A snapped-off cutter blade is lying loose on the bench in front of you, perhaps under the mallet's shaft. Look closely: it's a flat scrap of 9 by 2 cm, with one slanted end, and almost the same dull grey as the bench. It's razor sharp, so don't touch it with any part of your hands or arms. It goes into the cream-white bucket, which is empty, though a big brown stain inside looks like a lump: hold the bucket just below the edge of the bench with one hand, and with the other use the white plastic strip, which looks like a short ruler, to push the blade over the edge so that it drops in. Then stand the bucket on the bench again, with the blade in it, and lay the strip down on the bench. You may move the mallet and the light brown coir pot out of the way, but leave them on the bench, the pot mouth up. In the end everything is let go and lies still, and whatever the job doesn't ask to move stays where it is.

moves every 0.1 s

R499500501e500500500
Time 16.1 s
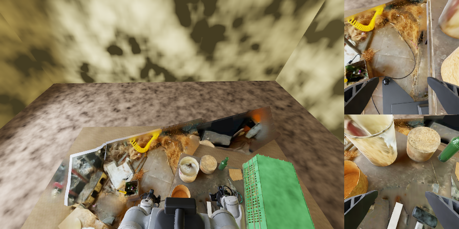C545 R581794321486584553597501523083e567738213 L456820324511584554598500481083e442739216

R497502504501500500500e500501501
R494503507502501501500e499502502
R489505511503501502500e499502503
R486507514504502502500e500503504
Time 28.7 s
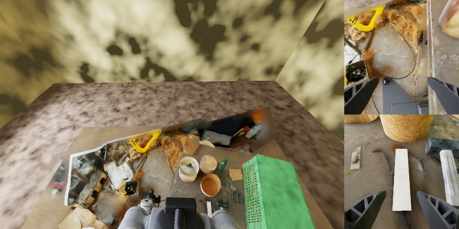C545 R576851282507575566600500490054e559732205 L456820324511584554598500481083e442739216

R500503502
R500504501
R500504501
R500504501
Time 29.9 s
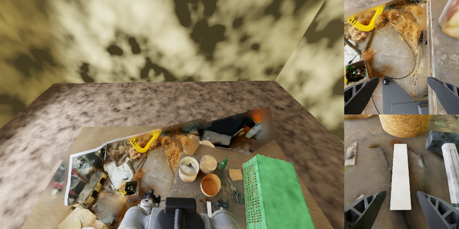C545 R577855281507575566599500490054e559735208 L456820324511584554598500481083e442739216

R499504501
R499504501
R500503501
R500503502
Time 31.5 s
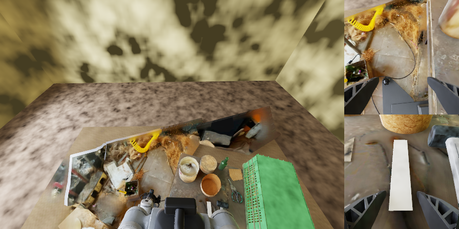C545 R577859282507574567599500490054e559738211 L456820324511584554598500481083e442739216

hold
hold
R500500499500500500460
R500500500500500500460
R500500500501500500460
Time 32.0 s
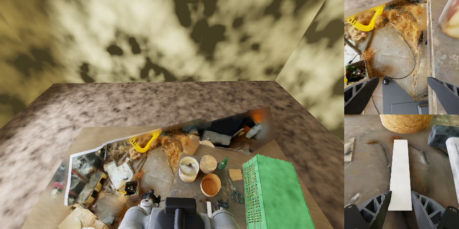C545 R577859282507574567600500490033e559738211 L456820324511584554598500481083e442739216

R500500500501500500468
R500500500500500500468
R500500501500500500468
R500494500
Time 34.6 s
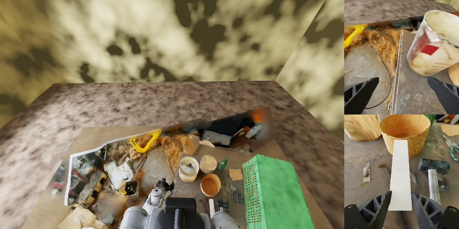C545 R577831281506574567600500490033e558719195 L492807349535567565594476475083e441750236

L574465544508506487500e495517554
L572467536506507489500e495513558
L568470528503507491500e495508561
L560476522501507495500e495502563
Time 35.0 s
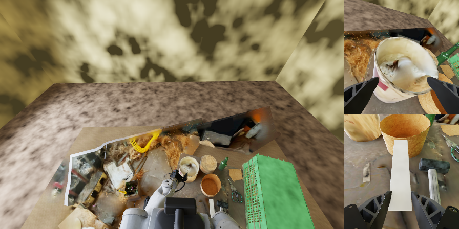C545 R577831281506574567600500490033e558719195 L523794362551556565586462466083e440754260

L551483517500507499500e495496564
L539492514498507502500e494490563
L525500512497505506500e494484561
L510507514497502510500e494479558
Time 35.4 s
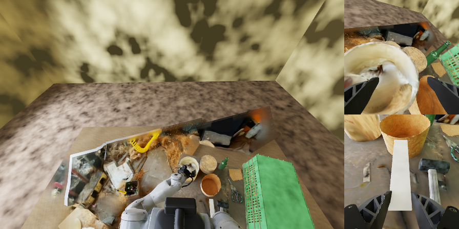C545 R577831281506574567600500490033e558719195 L538791366554561558584464460083e439750285

L497512515497501513500e494475553
L482515519497499515500e494472548
L471515522498496516500e494470542
L463512523499494516500e494470536
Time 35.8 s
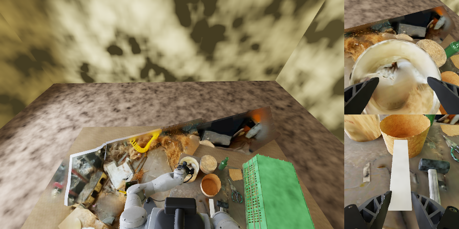C545 R577831281506574567600500490033e558719195 L531797374538573557591480465083e437738305

L460509523499494515500e495472530
L460505523500494514500e496475523
L464503519500494511500e497479518
L472501514500495508500e497484513
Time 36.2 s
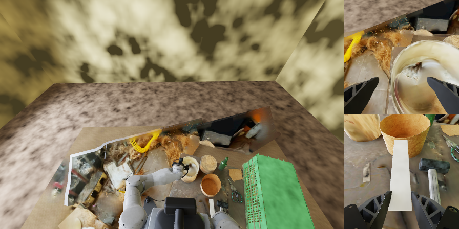C545 R577831281506574567600500490033e558719195 L516799382519578559596497473083e436729314

L482500509500497505500e499491507
L493500504e500497503
L497501501
hold
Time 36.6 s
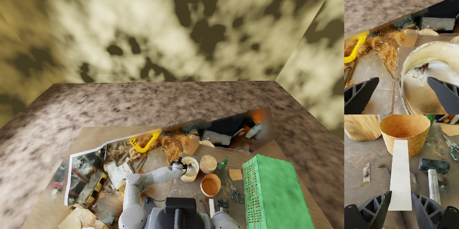C545 R577831281506574567600500490033e558719195 L514799384516579559597499474083e435727315

hold
hold
L500504505500500501473
L501507510500500501473
L504507512501500500485
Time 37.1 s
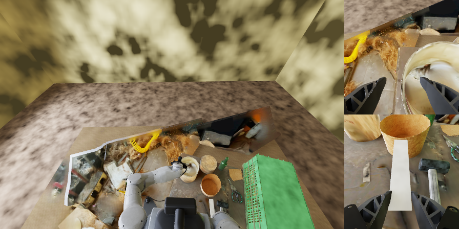C545 R577831281507574567600500490033e558719195 L514801386515579559597500475058e437727316

L503508512
L503506509
L501508504
L501512501
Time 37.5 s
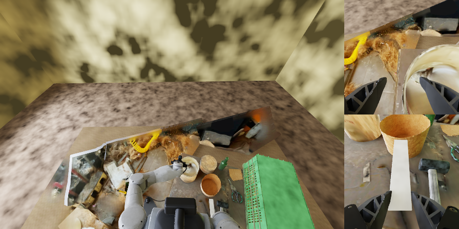C545 R577831281507574567600500490033e558719195 L514804390515578560597501475056e440728316

L502515499
L502516499
L502515499
L501514498
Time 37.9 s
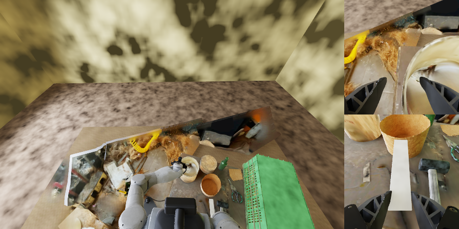C545 R577831281507574567600500490033e558719195 L514810390515578560597501475056e442729316

L502508499499500500460
L502503499499500500460
L503500499500500499460
L502500499500500499476
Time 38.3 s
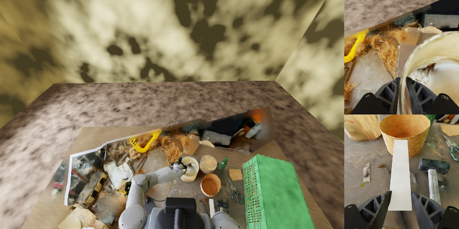C545 R577831281507574567600500490033e558719195 L515812389515579560597500475010e443730315

L501500500500500500490
L500500500500500500491
L500500500500500500491
L500493500
L500486500
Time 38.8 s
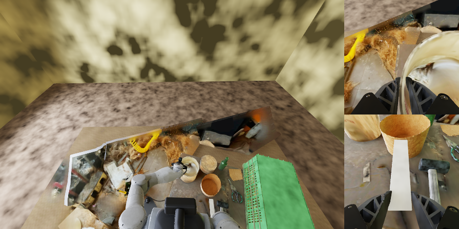C545 R577831281507574567600500490033e558719195 L514811389515579559597500475009e441729315

L481476500502499502491
L465469499503499504491
L459467499502499505491
L464465498502499504491
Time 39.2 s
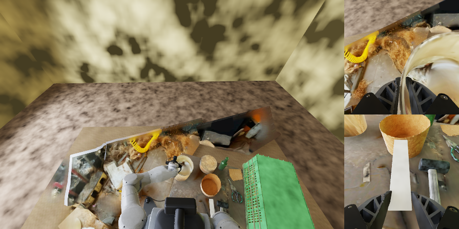C545 R577831281507574567600500490033e558719195 L498800388507579561597509477009e429724314

L463465498503499504491
L461466498503499505491
L462466498503499505491
L462465498503499504491
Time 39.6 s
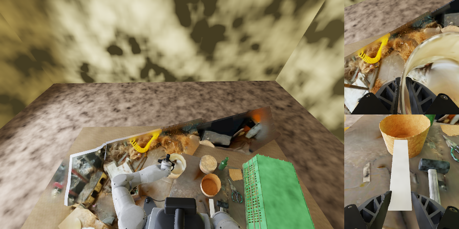C545 R577831281507574567600500490033e558719195 L480788387499577563596517480009e416717311

L461465498503499504491
L460465499503499505491
L479478500502500502491
L497490502
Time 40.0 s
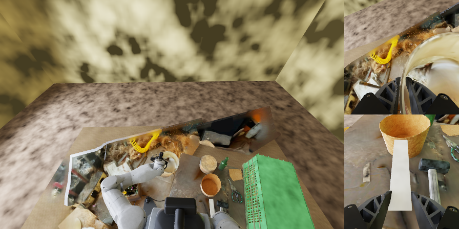C545 R577831281507574567600500490033e558719195 L466779387494576565596523482009e406711306

L505496501
L503497502
L503497502
L502497502
L502498501
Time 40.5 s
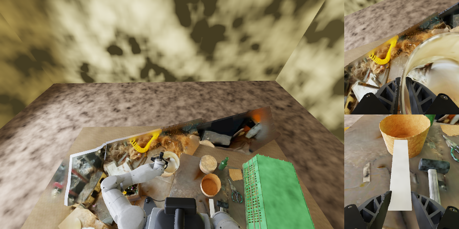C545 R577831281507574567600500490033e558719195 L467778387495576565596523481009e406711306

L501498501
hold
hold
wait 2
L499505500e501502500
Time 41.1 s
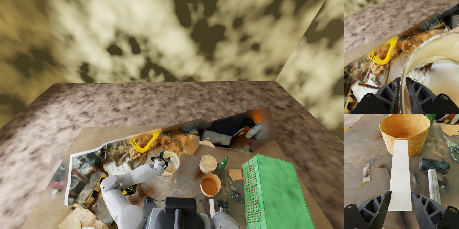C545 R577831281507574567600500490033e558719195 L467778387495575566596522481009e407712306

L497518499499497499491e503506500
L492538496497494498491e506512499
L487557493495493497491e508517497
L481571489495492497491e509521495
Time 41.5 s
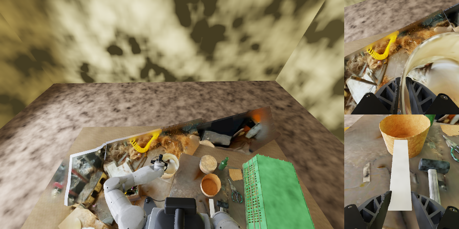C545 R577831281507574567600500490033e558719195 L465791387494577563598518487009e408716306

L476580484496491498491e511525492
L471586476496491499491e513528490
L467589469497492500491e514529487
L463587463499494502491e515530484
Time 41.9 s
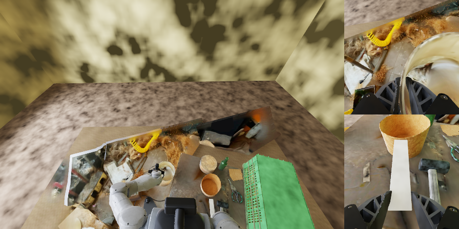C545 R577831281507574567600500490033e558719195 L454828378489579560599514499009e414728301

L462582457500497503491e516529481
L463574452501499504491e516528479
L465564450501502505491e516526478
L469554449501505505491e515523477
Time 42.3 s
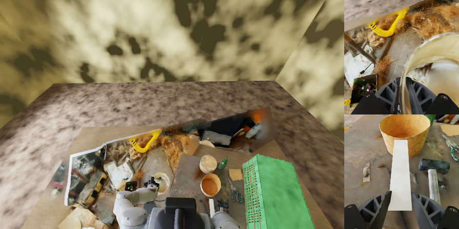C545 R577831281507574567600500490033e558719195 L441857360487577563598518498009e421739292

L472544451502506504491e513520477
L478534456502507504491e512516479
L483525463501507503491e510512482
L488517472500506502491e506508486
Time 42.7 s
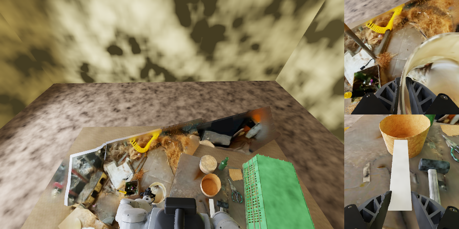C545 R577831281507574567600500490033e558719195 L433869345491574566597521489009e425745285

L492509483500503502491e504505492
L496504492e502502497
L499502496
L498501497
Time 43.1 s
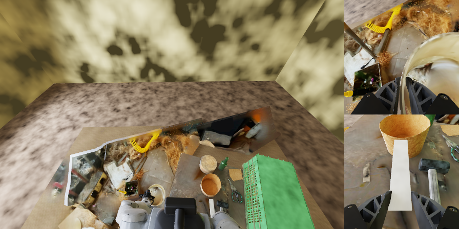C545 R577831281507574567600500490033e558719195 L432870343492574567597522488009e426746283

L498501497
L498501497
L498501498
L498501498
hold
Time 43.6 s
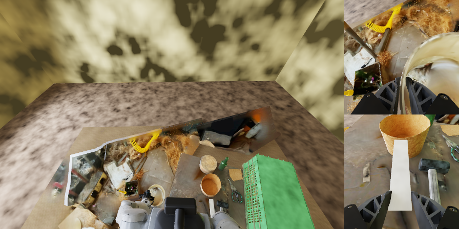C545 R577831281507574567600500490033e558719195 L432871342491574566597522488009e426747283

hold
hold
L512500497e502501500
L533500491e507504498
L542501489e509505498
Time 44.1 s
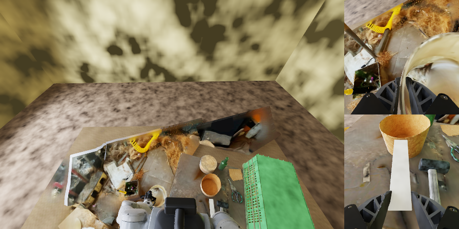C545 R577831281507574567600500490033e558719195 L439871339491574567597523488009e427747282

L527501493e506503499
L505499499
L496499500
hold
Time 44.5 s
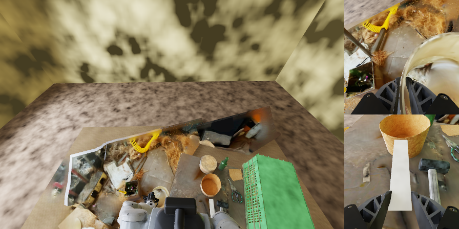C545 R577831281507574567600500490033e559720196 L443871338491574566597522488009e428748282

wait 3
R493500507500497501490e503503502
R476502523502486502490e514512509
R455504543504472504490e529523519
R442505551503460503490e541531531
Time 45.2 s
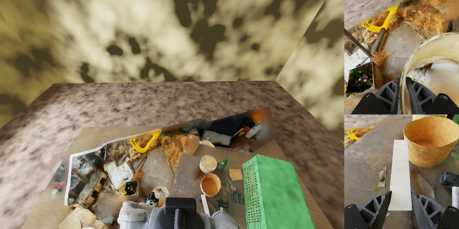C545 R565833293484572567598503519033e567725201 L443871338492574566597522488009e428748282

R442506547501452500490e549532543
R456508536499448495490e554529553
R483511524496448488490e555521561
R515513517493452481490e554510564
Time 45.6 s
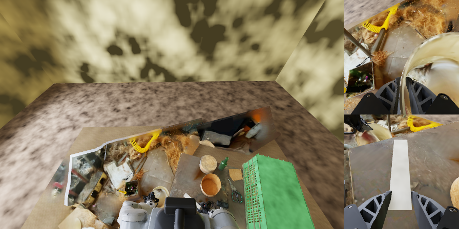C545 R552837304452580536559499581033e589734221 L443871338492574566597522488009e428748282

R545511515492458475490e549499563
R567505515492466473490e542490556
R575498515492475474490e534485546
R567494514494484478490e525485535
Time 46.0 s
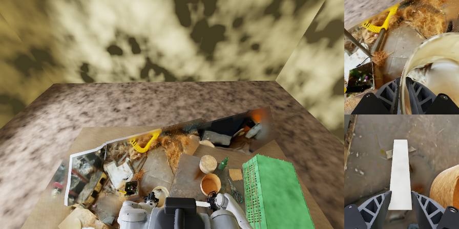C545 R575839308472596507518498598033e605732240 L443871338492574566597522488009e428748282

R542493510497492487490e514489520
R516497504498497495490e505496508
R504500500
hold
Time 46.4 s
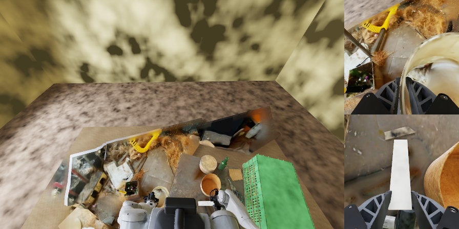C545 R586837310482598502511500599033e609729245 L443871338492574566597522488009e428748282

hold
hold
R501506499
R501512499
R499514499
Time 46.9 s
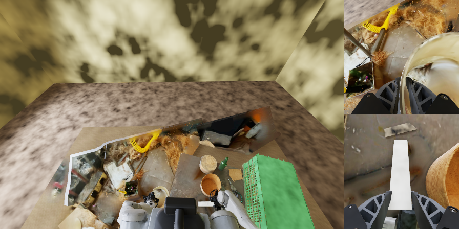C545 R586840309483599502511500599033e608730246 L443871338492574566597522488009e428748282

R494510498
R489506497
R486504498
R484502499501501500490
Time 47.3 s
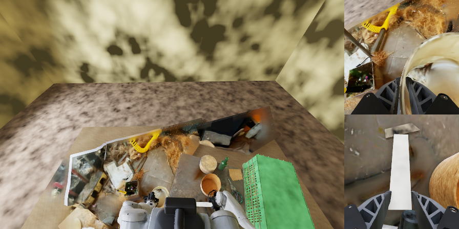C545 R583843309483599502512500599033e606733246 L443871338492574566597522488009e428748282

R483501500
R484502498500501501490
R486502498499502500490
R486502497500504500490
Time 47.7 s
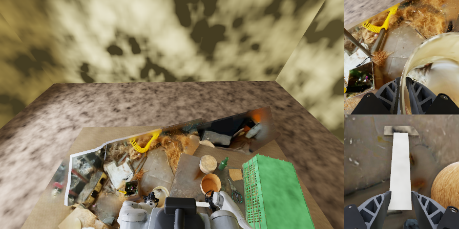C545 R577844309484599502515500599033e604735245 L443871338492574566597522488009e428748282

R484501495501506501490
R485502492500507501490
R486502492500507500490
R486501493500506500490
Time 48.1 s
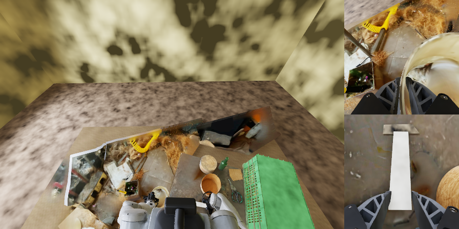C545 R571844306484599504525500597033e601736242 L443871338492574566597522488009e428748282

R490501494500504501490
R490501497500504501490
R488501498500505500490
R484501498500504500490
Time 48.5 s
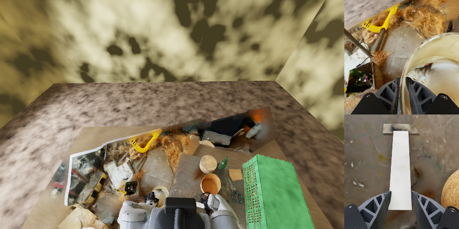C545 R567845305484599505531500595033e598738240 L443871338492574566597522488009e428748282

R484502497500504500490
R484502497500504501490
R487502497500503501490
R488502500
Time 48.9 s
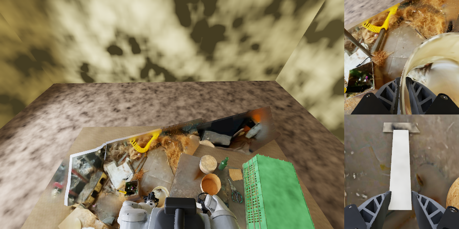C545 R562846305484598506536500593033e595740240 L443871338492574566597522488009e428748282

R486502502
R484502504500501500490
R485502504
R485502504
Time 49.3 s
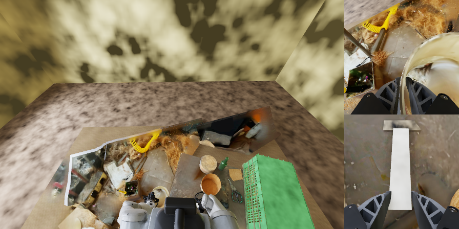C545 R556846307484599506537500593033e592743241 L443871338492574566597522488009e428748282

R491501503
R492501504
R490502507500498500490
R487502508500497500490
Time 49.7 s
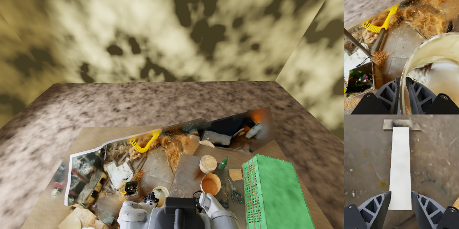C545 R552847309484599506535500594033e590745243 L443871338492574566597522488009e428748282

R487502509500497500490
R487502508500497500490
R491501507
R492501507500496500490
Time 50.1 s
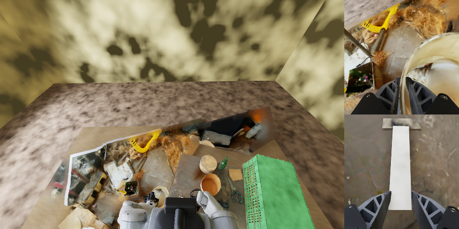C545 R548848312484599505531500595033e588747247 L443871338492574566597522488009e428748282

R491502509500494500490
R488502511500494500490
R489502511500494500490
R489501511500494500490
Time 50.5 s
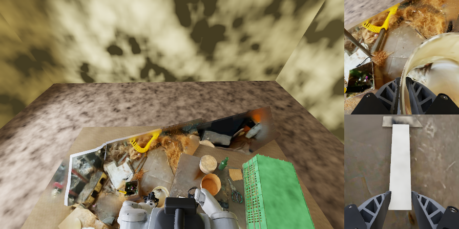C545 R544849316484599504523500597033e586748253 L443871338492574566597522488009e428748282

R493501507500497500490
R493501508501496501490
R492502509500493500490
R490501511500493500490
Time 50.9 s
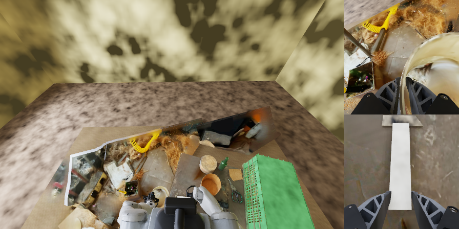C545 R541849319483599503516500599033e585749257 L443871338492574566597522488009e428748282

R489501512500493500490
R492501510500494500490
R491501511501493500490
R491501510500492500490
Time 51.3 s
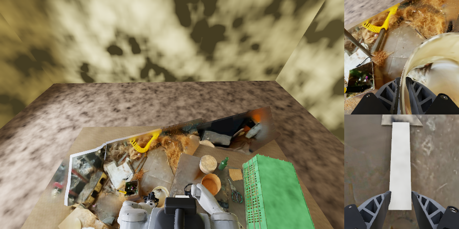C545 R537850324483599501506500600033e583750263 L443871338492574566597522488009e428748282

R489501511500492500490
R490501512500492500490
R490501510500492500490
R490501511500492500490
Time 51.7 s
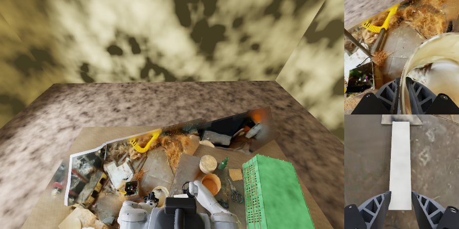C545 R533850328483598499494500600033e580750269 L443871338492574566597522488009e428748282

R490501511500492500490
R490501511500491500490
R493501508500494500490
R491501504500497500490
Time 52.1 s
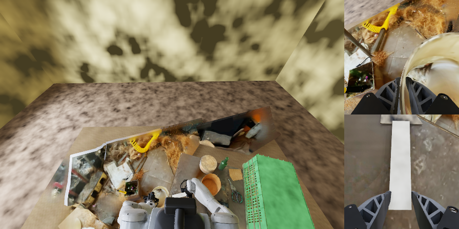C545 R530851332483598497484500599033e577750275 L443871338492574566597522488009e428748282

R489502500500497500490
R487502499
R489502500500498500490
R490501500
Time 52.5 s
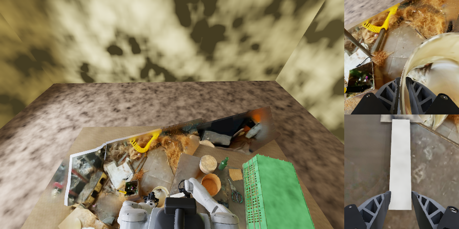C545 R525851332483598496481500598033e574751276 L443871338492574566597522488009e428748282

R491501501500498500490
R492501501
R494501501
R495501499
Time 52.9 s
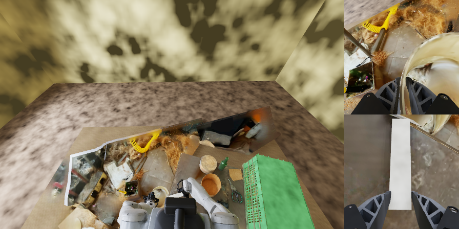C545 R522852332483598496480501598033e572751277 L443871338492574566597522488009e428748282

R495501499
R494501499
R495501499
R495500499
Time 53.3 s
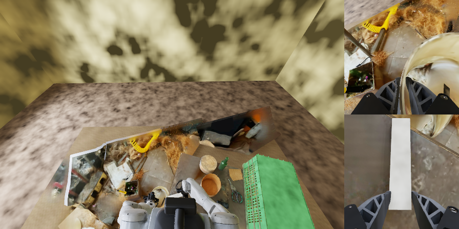C545 R520852331483598496480501598033e570751277 L443871338492574566597522488009e428748282

R496500499
R496501499
R496501499
R496501499
